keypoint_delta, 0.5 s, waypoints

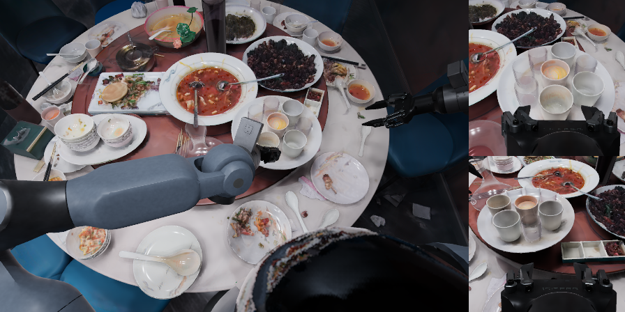R 401 628 496, -66 70 27, 38 0 92, 63. L 79 633 401, 31 71 64, 90 -1 -43, 81. Camera 886, 0 87 49, 100 0 0

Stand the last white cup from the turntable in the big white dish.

R500500500498500496502501504 L484461448496497506503495501
